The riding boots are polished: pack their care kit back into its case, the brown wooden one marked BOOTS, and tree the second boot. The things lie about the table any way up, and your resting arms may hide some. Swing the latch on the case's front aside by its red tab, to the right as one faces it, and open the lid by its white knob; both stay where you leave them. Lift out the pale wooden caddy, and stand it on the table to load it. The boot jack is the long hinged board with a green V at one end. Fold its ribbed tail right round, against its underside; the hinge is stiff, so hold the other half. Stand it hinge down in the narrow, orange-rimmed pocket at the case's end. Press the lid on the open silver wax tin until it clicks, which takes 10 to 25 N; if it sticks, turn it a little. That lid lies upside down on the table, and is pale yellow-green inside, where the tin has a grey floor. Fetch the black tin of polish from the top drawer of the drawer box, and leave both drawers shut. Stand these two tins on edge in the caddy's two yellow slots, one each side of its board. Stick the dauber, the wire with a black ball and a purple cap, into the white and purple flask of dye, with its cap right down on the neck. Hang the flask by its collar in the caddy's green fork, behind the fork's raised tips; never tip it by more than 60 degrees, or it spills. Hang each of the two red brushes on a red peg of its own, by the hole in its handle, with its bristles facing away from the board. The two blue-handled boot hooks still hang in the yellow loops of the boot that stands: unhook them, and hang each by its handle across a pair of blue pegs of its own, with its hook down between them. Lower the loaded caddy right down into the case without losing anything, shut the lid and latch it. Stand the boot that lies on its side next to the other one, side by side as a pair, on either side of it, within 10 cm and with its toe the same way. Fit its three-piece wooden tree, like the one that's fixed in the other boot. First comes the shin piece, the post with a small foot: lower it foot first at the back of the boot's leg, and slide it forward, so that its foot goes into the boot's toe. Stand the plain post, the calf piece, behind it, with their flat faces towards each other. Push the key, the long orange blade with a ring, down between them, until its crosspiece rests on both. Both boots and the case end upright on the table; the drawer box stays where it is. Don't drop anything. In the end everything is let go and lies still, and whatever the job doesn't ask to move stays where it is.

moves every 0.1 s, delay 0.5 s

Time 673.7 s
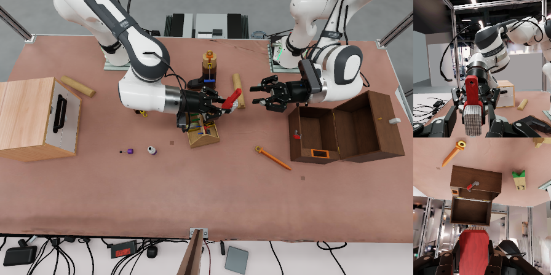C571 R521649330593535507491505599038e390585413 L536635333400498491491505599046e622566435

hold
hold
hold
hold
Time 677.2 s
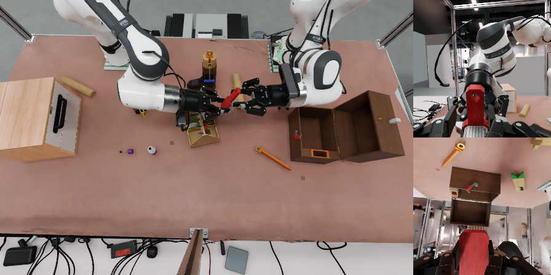C571 R520649331593536507491505599038e390584414 L519635330400497492492504600046e618568429

L502498503
L502498503
L502499503
L502500503
L502501503
L501501502
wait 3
L500500499500500500460
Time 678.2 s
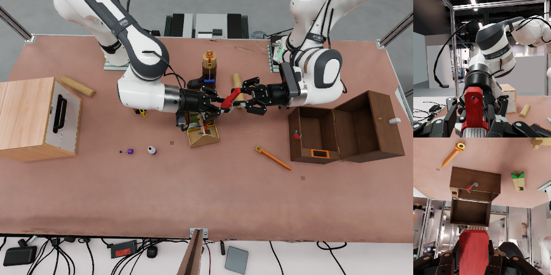C571 R520649331593536507491505599038e390584414 L519634331400497492492504600046e618568430

L500500499500500500460
L500500499500500500460
L500500499500500500471
L501500499500500500478
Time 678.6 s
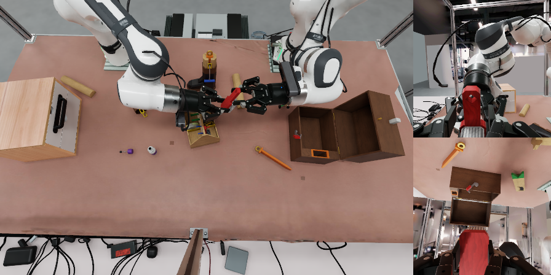C571 R520649331593536507491505599038e390584414 L519634331400497492492504600046e618567430

L501500499500500500478
L501500499500500500478
hold
hold
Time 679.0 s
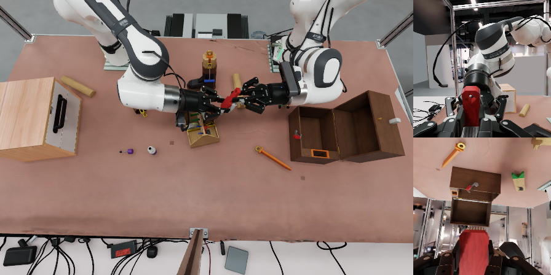C571 R520649331593536507491505599038e390584414 L519634331400497492492504600022e618567430

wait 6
R500500500500500500520
R500500500500500500520
R500500500500500500520
R500500500500500500513
L498500501
L496500502
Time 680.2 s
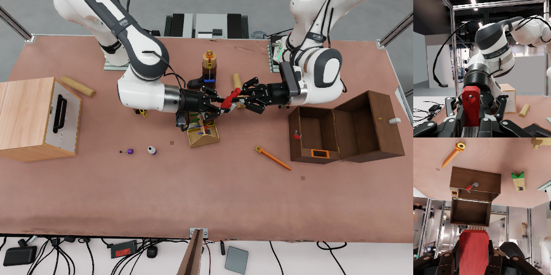C571 R520649331593536507491505599038e390584414 L519634331400497492492504600022e618567430

L496500502
L496500502
L496500502
L497500502
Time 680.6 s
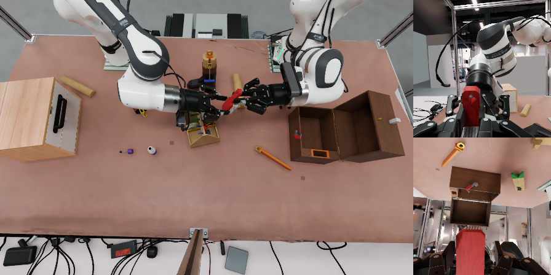C571 R520649331593536507491505599058e390584414 L520634330400497491491504599022e618567430

hold
hold
hold
hold
hold
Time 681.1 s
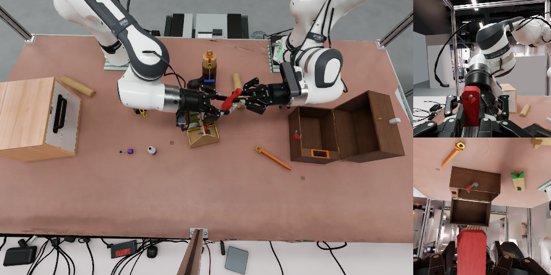C571 R520649331593536507491505599058e390584414 L520634331400497491491504600022e618567430

hold
R489496499
R478492498
R465487498
R454481500
R456483505
R458486510 L498510504500500498490
R463489513 L496520509501500495490
R473495515 L494533515502499492490
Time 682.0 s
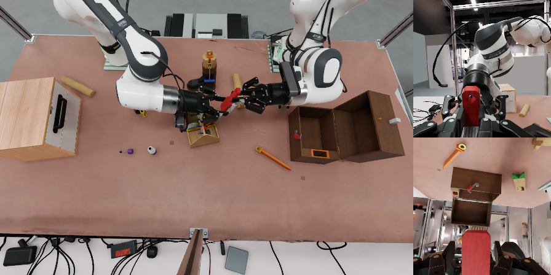C571 R518649329593535507491505599058e389583414 L519634331400497492492504600022e618567430

R480498515 L492545520502498489490
R486501514 L492547523502498488490
R490502513 L492548524502497486490
R490502512 L493547524503496485490
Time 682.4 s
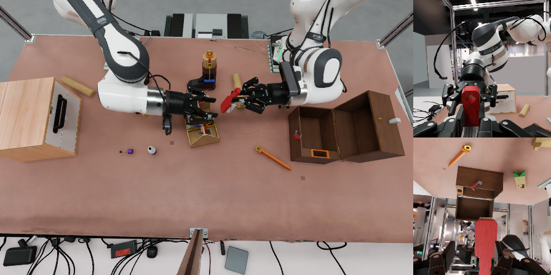C571 R508644326594534506492505600058e385581415 L519634331400497492492504600022e618567430

R491502512 L494546524503496484490
R491501510 L495544525503495483490
R493500508 L496543525503494483490
R495499505 L496540525503494483490
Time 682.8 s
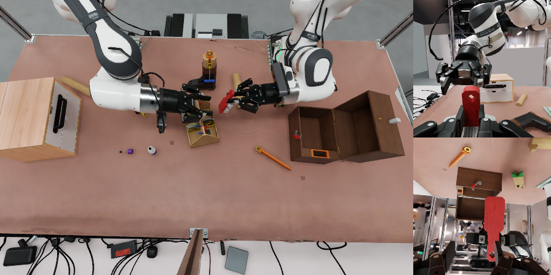C571 R505642327594534506492505600058e383579418 L516645336401506491491502600022e617567431

R498500502 L497539526503494484490
L497539526503494484490
R502501499 L498538525503493484490
R503501498 L497540525504493484490
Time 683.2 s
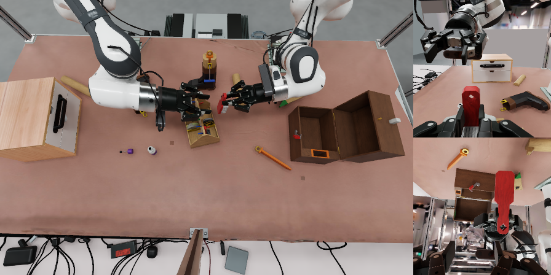C571 R503643329593535507491505599058e383577419 L513660342403522490489501599022e615567432

R503501498 L496541524504494485490
R502501498 L495543523504494486490
R502501498 L494546522504494488490
R502501498 L494548521503495490490
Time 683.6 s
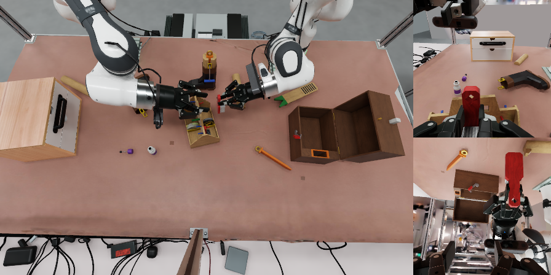C571 R502642330593536507491505599058e382576421 L510673349408538487486501599022e612567433

R502501497 L493546519502496491490
R502501497 L494535511501497494490
R502501497 L490529505501498496490
R502501497 L488523501500498497490
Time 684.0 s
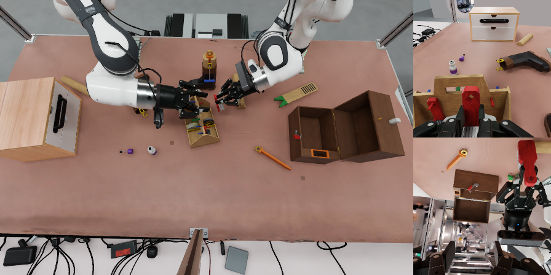C571 R502642330593536507491505599058e382576421 L508684357416552484481501598022e609568433

R502501497 L487521500500498497490
R502500497 L488520500500498497490
R502500497 L489517500
R502499498 L491513498
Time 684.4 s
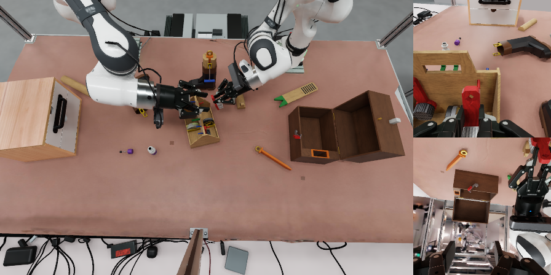C571 R502642330593536507491505599058e382576421 L507695363420558483479500598022e606570430

L491510496
L492508495e488506497
L491508495e487506498
L491508495
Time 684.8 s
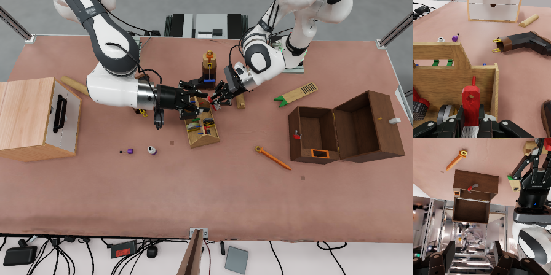C571 R502643330593536507491505599058e382577420 L503700364421559483478500598022e602573426

L493506497
L496505497
L500505496
L501504497
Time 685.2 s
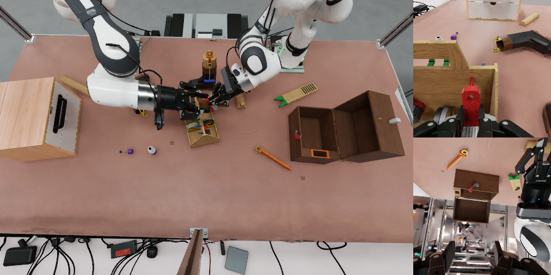C571 R502643329593535507491506599058e382577420 L500703364422560483478500598022e600574423

L501504497
L501504498
L501504498
L500503499
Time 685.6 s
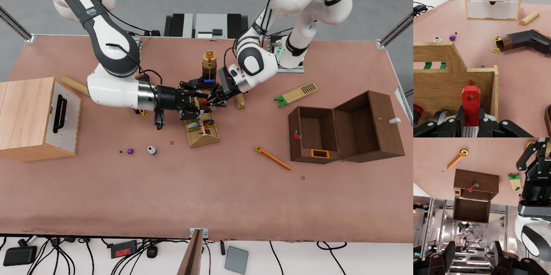C571 R502643329593535507490506599058e382577420 L498703364422560483479500598022e598575423

L500502499
hold
hold
hold
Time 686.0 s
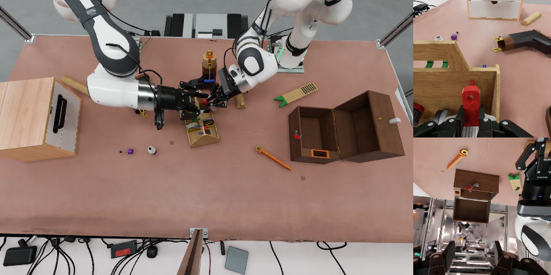C571 R502643329593535507490506599058e382577420 L498704364422560482478500597022e598575423

hold
hold
L500500500500501502490
L500500500499501503490
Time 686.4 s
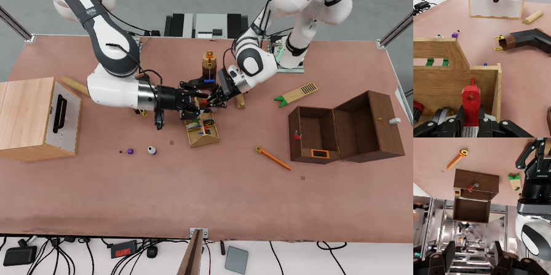C571 R502643329593535507490506599058e382577420 L498704363423561482477500597022e597576423

L500500501499501503490
L500500501500501503490
L500500502
L500499503
L500499503
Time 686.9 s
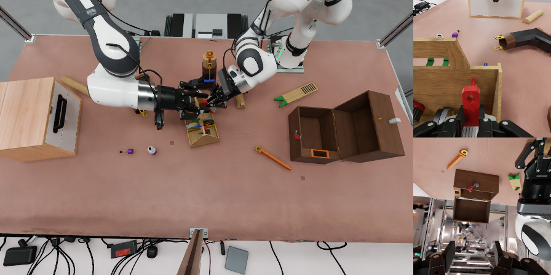C571 R502643329593535507491505599058e382577420 L498704363423561482477500597022e597576423

L501499503
L502500502
L502500501
L502499501
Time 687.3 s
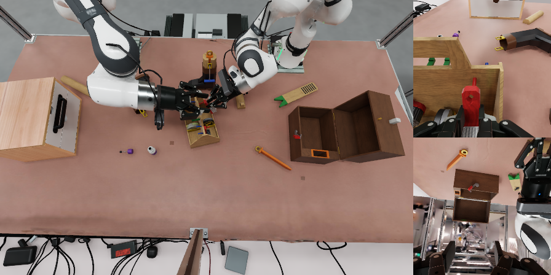C571 R502643329593535507491505599058e382577420 L498705363422560481477501597022e597576422

L502498500
L501498500
L500498501
L500498501
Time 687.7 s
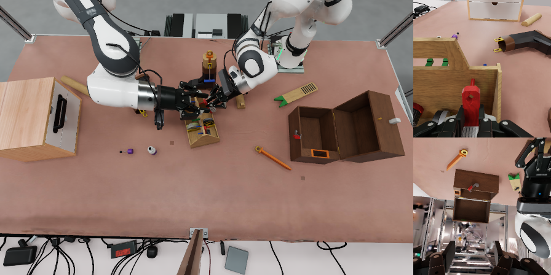C571 R502643329593535507491505599058e382577420 L498705363421559482478500597022e597576422

L500498501
L500498501
L500498501
L500498501
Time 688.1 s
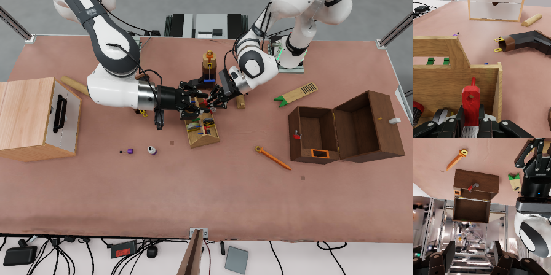C571 R502643329593535507491505599058e382577420 L498705363421559482477500597022e597576422

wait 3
L499499500
L496501500
L497501500
L497501499
L498502499
L498502499
L498502499
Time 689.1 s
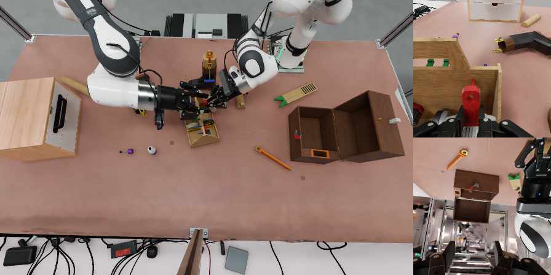C571 R502643329593535507491505599058e382577420 L498705363421558482478500597022e598576422

L498502499
L498502499
L498502499
L498502499
L498502499
L498502499
L498502499
L499503500
L499503500
L500504500
L500503500
L500503499
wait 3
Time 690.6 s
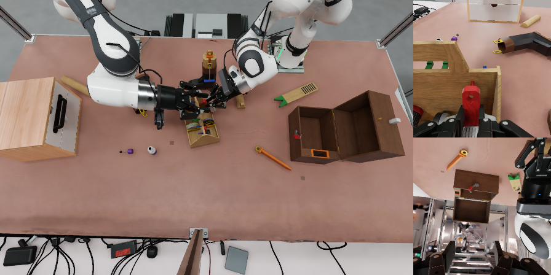C571 R502643330593536507491505599058e382577420 L497704363421558482478500598022e597576422

hold
hold
L498500499
L495501499
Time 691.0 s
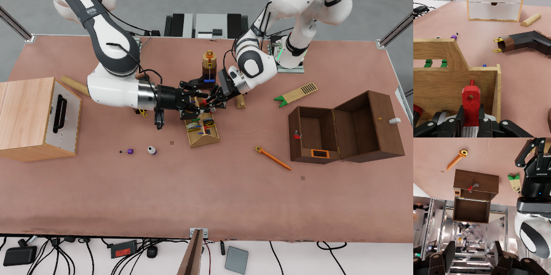C571 R502643330593536507491505599058e382577420 L497705363421559482478500598022e597576422

L493502498
L491503498
L493503498
L495502498e493502502
L498502499e494501503
hold
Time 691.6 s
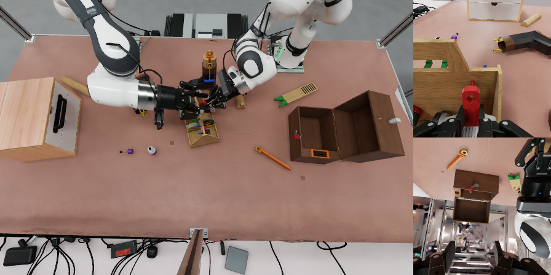C571 R502643330593536507491505599058e382577420 L497705363421559482478500598022e597577421

hold
hold
hold
hold
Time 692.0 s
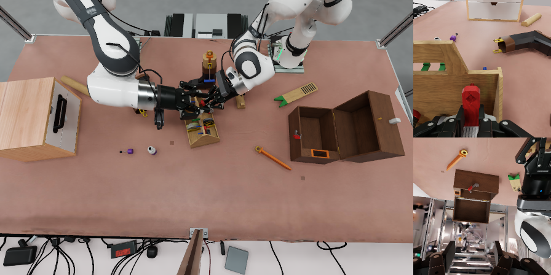C571 R502643330593536507491505599058e382577420 L495706362421559482478501598022e595577421

hold
hold
L497500500
L495501499
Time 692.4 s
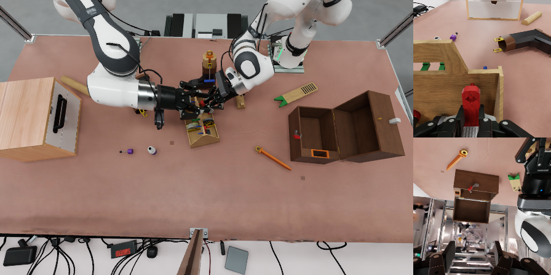C571 R502643330593536507491505599058e382577420 L495706362421559482478501598022e594578421

L494501499
L491502498
L489502497
L490503497e489504502
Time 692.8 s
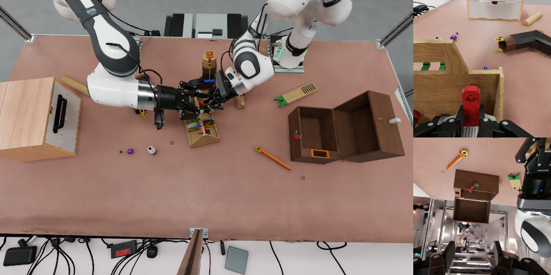C571 R502643329593536507491505599058e382577420 L495706362421559482478500598022e594578421

L493502497e490503503
L495502498
L496500499
L497500499
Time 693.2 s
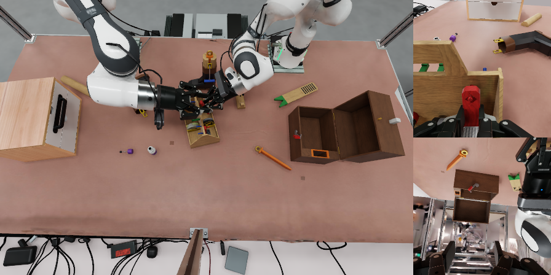C571 R502643329593536507491505599058e382577420 L494706362421559483478500598022e594578421

L498500499
L498500499
L498500499
hold
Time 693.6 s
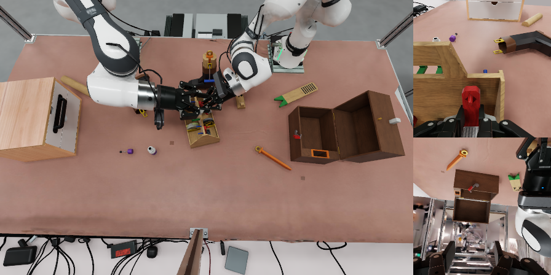C571 R502643329593536507491505599058e382577420 L492707362421559482478500598022e592579422

hold
hold
L500500500500500500514
L500500500500500500514
L500500500500500500514
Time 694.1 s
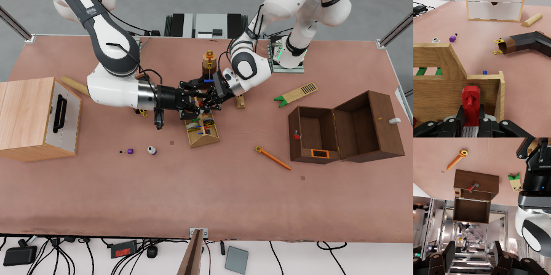C571 R502643329593536507491505599058e382577420 L492707362421559482478500598022e591579422

L501500500500500500507
hold
hold
hold
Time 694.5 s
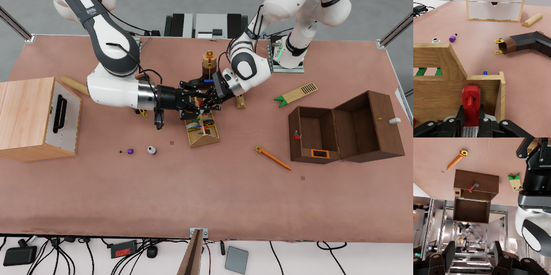C571 R502643329593536507491505599058e382577420 L491707362421559482478500598025e591579422

hold
hold
hold
hold
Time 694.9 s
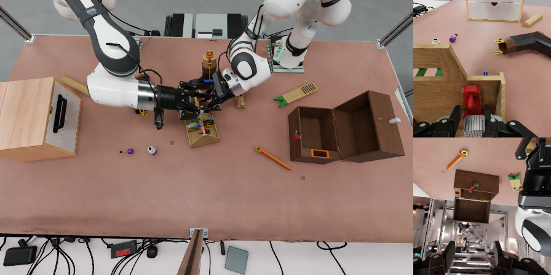C571 R502643329593536507491505599058e382577420 L491707362421559482478500598036e591579422

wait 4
R495495501501499504500 L508494502
R491489501502498508500 L516489504
R482489502503496515500 L523483505
R476489502504495519500 L528475508
R469500502505494523500 L529470510
R466512500505494524500 L529469513
R464523499505495524493 L521475513
R465530497504495523493 L514481511
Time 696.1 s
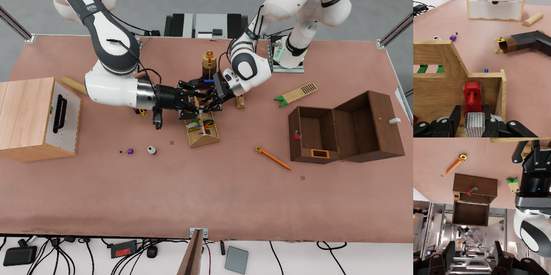C571 R501643330592539507490504599058e382576420 L492707362421559482478500598036e591579422

R474526497503496518494 L508487510
R475527496503497517500 L504491508
R474530494503497518500 L503492507
R475530493503497517500 L503492506
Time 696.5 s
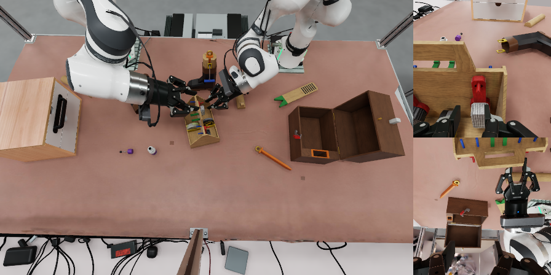C571 R492642331580558514485497599058e380574423 L499703361422559480476500597036e596575425

R473532491502497517500 L503492504
R472534490502497517500 L503493503
R471534490502498517500 L502495502
R471535489502498518500 L500498501
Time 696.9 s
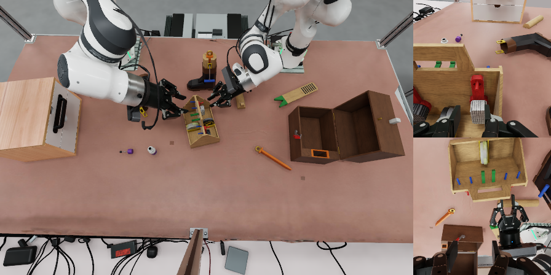C571 R480650331564575518484490598051e380575423 L502701363422559481476500597036e599573428

R470535489501498518500
R469536488501498518500 L499502499e495501503
R468536488500498518500 L499502499e495501503
R467536487500498518500 L499502499
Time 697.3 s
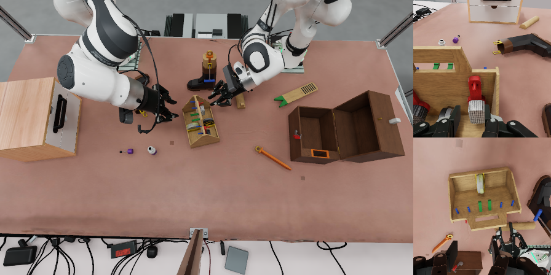C571 R471657331550584519485487598051e381575422 L502699364421559482478500598036e600572429

R467536487500498518500 L498502501
R477528490501498513500 L498502501
R477528489500498513500
R474530488500499514500 L500501498
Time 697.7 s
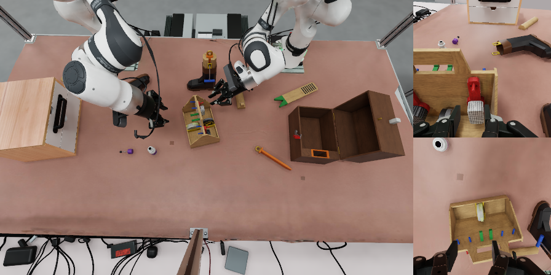C571 R460666329534592519488484598051e382576420 L503698364421558483478500598036e600572430

R469533487499499517500 L500501498
R477529489500499513500
R476531489499498514500
R474532488498498514500
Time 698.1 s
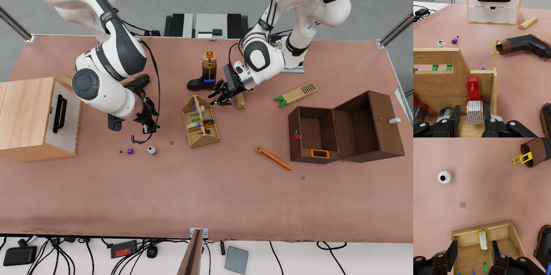C571 R448676326517597518491484598051e383578418 L502698365421558483479500598036e599572431

R469535486497498516500
R476531488498499513500
R476533487497499513500
R474536486496498513500
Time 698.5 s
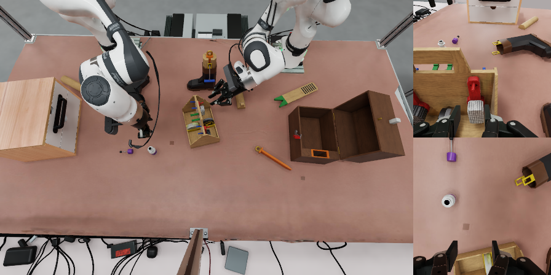C571 R439683324503599516494485599051e385580416 L503698364421559483478500598036e599572431

R471539484495498515500
R477535487497498512500
R477537487496498512500
R476538485496497512500
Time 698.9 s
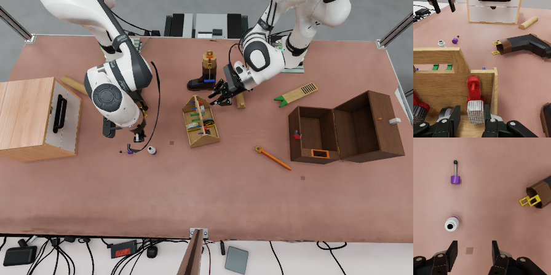C571 R429690321489598513496486599051e387582414 L503698364421559483478500598036e599572431

R473541484495497513500
R479536487496497511500
R482537489496498510500
R486535490497498508500
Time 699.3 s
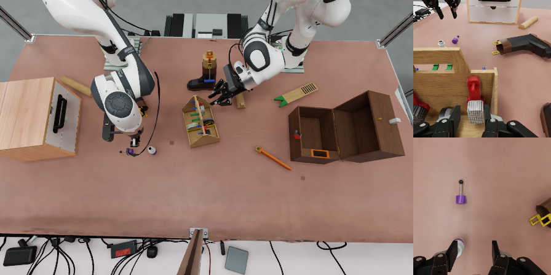C571 R420697318476597510498490599051e389585412 L503698364421559483478500598036e599572431

R487534490497497508500
R489532491498497507500
R490529492498497506500
R494522494499497504500
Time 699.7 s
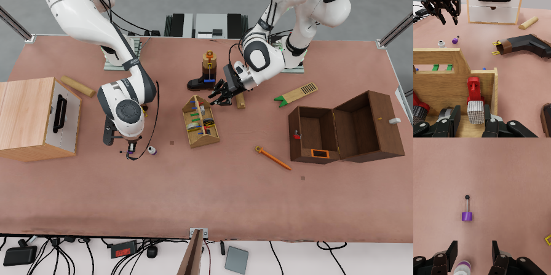C571 R413704314466594505498494600051e391588410 L502698364421559483478500598036e599572431

R496520494499497503500
R497518495499498503500
R497518495499498503500
R497520495499498503500
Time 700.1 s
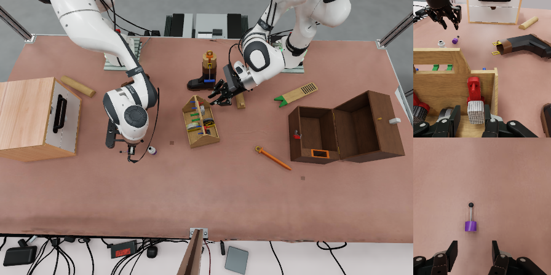C571 R408711312459591502498497600051e393591407 L502698364421559483478500598036e599572431

R497521495499497503500
R497521495499497503500 Le497500505
R499519496499497503500 Le497500505
R500516497500498502500
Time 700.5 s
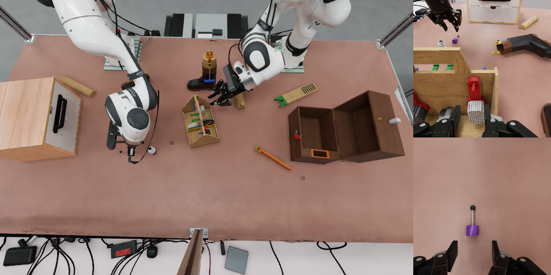C571 R406715311456590501498498600051e395593406 L502699364421559483478500598036e599572431

R501513498
R501511497
R501511497 L501499499
R501511497
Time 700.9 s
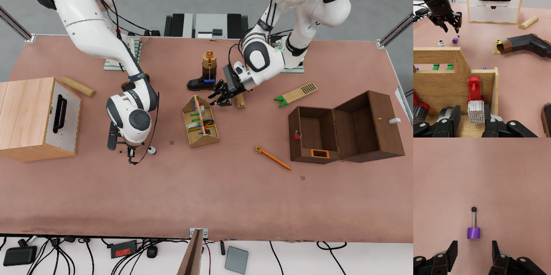C571 R405718310455589500498499600051e395594405 L502699364421559482478500598036e599572431

R501510497
R501508497
R501505497
R501501497
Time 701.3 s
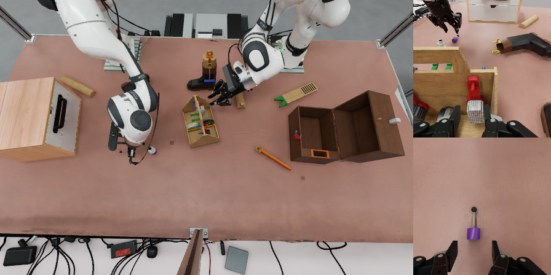C571 R405719310454589500498499600051e396595405 L502699364421559482478500598036e598572432

R501498497
R501497499
R500498500
R499499502
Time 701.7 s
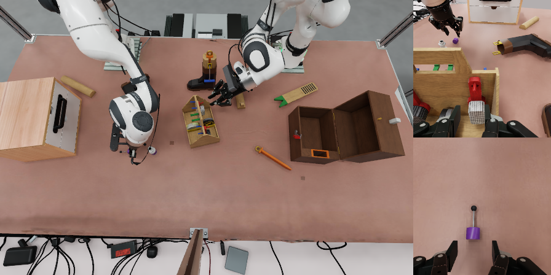C571 R405721310453588499497499600051e396596404 L502699364421559482478500598036e598572432

R498500502
R498500502
R498500502
R498500502
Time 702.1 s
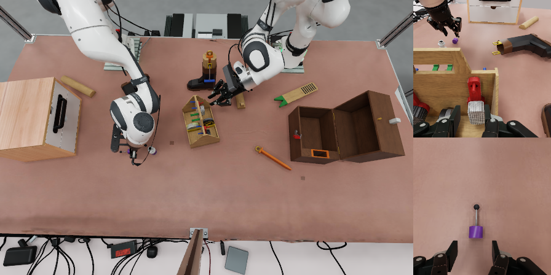C571 R405721309453588499496500600051e397597404 L502699364421559482478500598036e598572432

R498500502
R494508501
R490516500500499500500
R491516500
R490519499
R491519498
R492518498
R493517498
R495514498
R496512499
